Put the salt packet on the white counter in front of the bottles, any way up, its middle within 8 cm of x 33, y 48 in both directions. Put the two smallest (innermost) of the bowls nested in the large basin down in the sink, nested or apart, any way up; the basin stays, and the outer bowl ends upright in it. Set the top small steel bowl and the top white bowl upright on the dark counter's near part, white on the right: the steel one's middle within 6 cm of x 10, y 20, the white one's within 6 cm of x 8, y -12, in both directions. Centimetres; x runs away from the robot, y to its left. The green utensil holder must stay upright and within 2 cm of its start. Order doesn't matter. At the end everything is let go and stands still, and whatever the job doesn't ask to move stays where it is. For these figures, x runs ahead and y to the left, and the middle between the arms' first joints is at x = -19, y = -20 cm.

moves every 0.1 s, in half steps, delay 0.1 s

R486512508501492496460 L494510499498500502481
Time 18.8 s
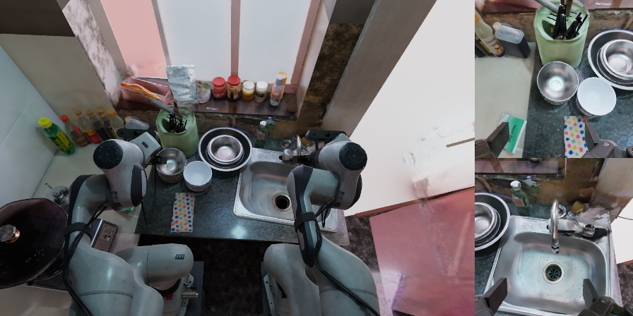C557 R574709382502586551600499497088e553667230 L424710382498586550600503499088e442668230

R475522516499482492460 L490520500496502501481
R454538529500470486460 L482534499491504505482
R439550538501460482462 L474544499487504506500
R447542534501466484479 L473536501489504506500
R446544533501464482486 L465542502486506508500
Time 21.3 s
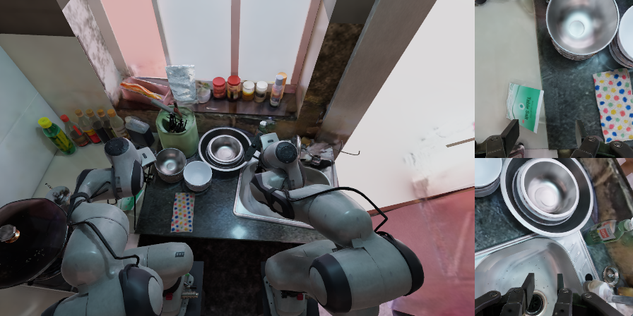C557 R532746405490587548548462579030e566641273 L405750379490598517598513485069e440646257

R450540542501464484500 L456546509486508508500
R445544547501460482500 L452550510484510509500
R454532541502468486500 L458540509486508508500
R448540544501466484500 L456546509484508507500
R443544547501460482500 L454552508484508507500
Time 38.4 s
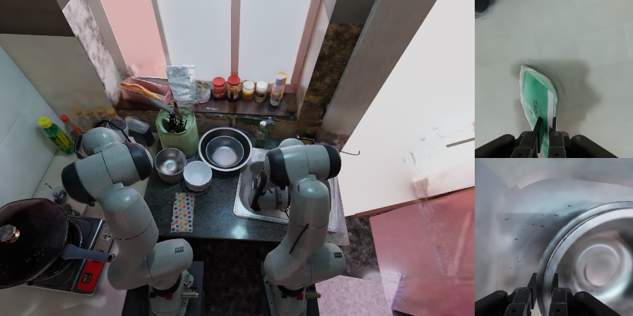C557 R550830391500600505505495600019e551662350 L352788420462593499589536473011e420654338

R497502495 L496498499
hold
hold
hold
hold
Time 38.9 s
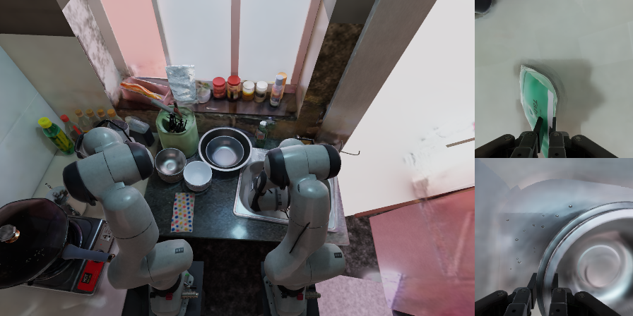C557 R549830390500600505504495600019e551662350 L351788420461592499589537473011e420654339

hold
R500498498500500500521 L500496498500500500540
R500498498500500500521 L500496498500500500540
R500496498500500500521 L500494498500500500540
R502494498500500500511 L500494498500500500539
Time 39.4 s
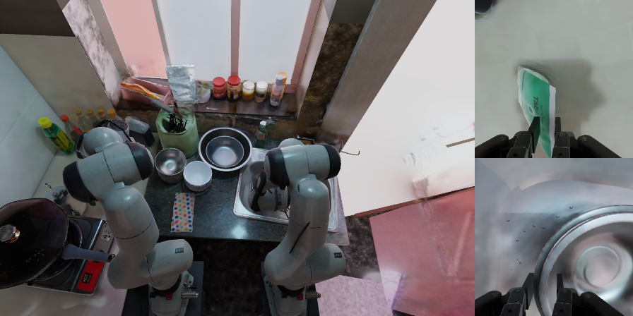C557 R549830390500600505504495600034e551662350 L351788420461592499589538473027e420654338

R504468499 L507478497500500500527
R504442499 L513464496500500500515
R502398498 L521436494
R501358492 L531416487
R495344483 L540418479497496495500
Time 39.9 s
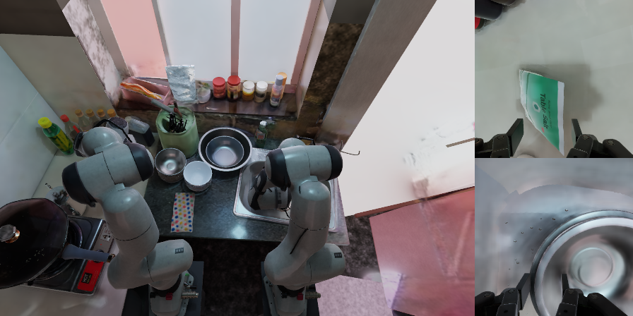C557 R548826392499600506504494600040e551659346 L351782422459591501588539473060e421653336

R486346473 L550430472498492489500
R478358464 L556446467500488486500
R482402462 L550472468498490486500
R476414463 L554484467501490484500
R472418465 L561488466501486482500
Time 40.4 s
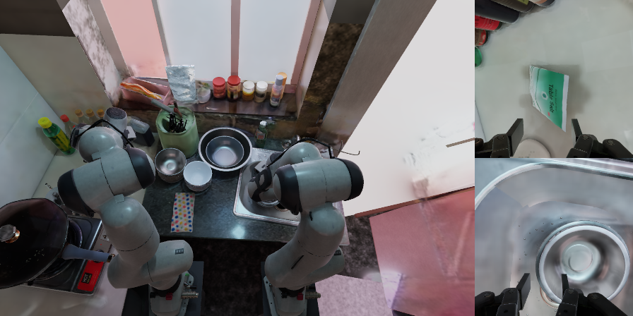C557 R545803392499600506502494600040e553645324 L355769421460592501590539479060e425647328

R465410468498506498500 L569488465503482480500
R472424473498506498500 L560488470501486482500
R466420474 L562486468503484482500
R458418470 L567484467503482482500
R448414471 L571482466505480481500
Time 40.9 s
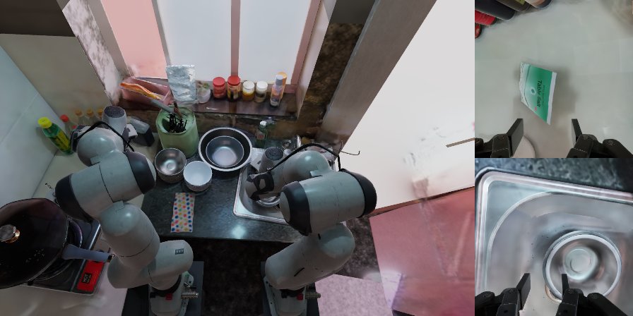C557 R539792389499600505502495600040e555640311 L362767419467594501593533487060e426645323

R460430475 L562486470503486482500
R451434479502506500500 L564486471503486482500
R442438482504506501500 L566486469503482480500
R430438482504506501500 L573486468505480481500
R442448482502506500500 L562490472503486484500
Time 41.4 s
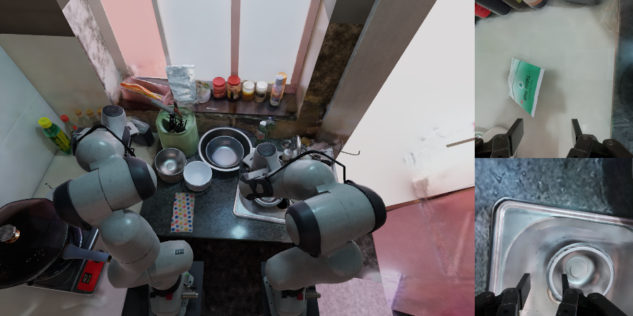C557 R529782387499600507502493600040e556638300 L369764416473596503596527498060e428642318

R435454487502508502500 L566490473503486482500
R428460494504508503500 L570492474505484481500
R413462497503510505500 L574492474506480479500
R430468496501508504500 L563494476503484484500
R423474497501508504500 L565494477503486484500
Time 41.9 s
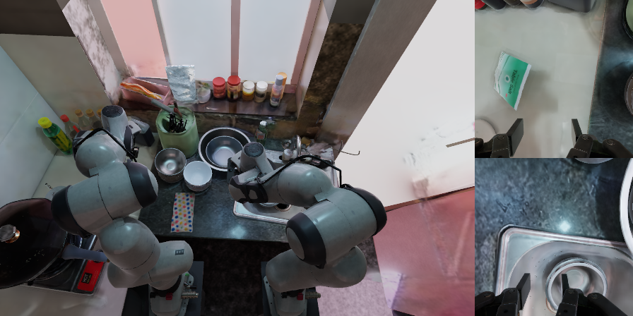C557 R516776387498599510502490599040e556638296 L376762415480598505598520509060e430641313

R421478498501510504500 L569496479505484483500
R407480500503510505500 L577496479506482479500
R425486501501510504500 L564496481505486483500
R420490504501510504500 L564498481505486483500
R415492510501510504500 L568500483505484483500
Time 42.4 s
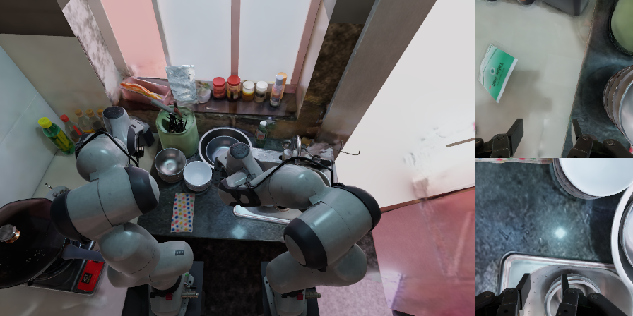C557 R503773386496599514503486599040e554638296 L384761413486599507597513518060e431640310

R405490512503510505500 L575502487507482481500
R421494511503508505500 L563500487507486485500
R419494512504506503500 L565502489507486485500
R418494516506506503500 L566502491509484483500
R407490518508508503500 L572504494511482482500
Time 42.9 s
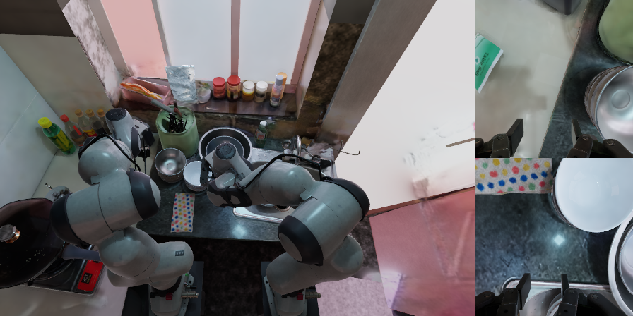C557 R488771387494599516505485599040e550639300 L393762413492599509596505528060e433639307

R426492516506508503500 L560504494509486485500
R425492513504508503500 L560504492509486485500
R426492516506506501500 L558504492509486485500
R426492516506506501500 L558502494509486485500
R431492514506506501500 L554502491506488487500
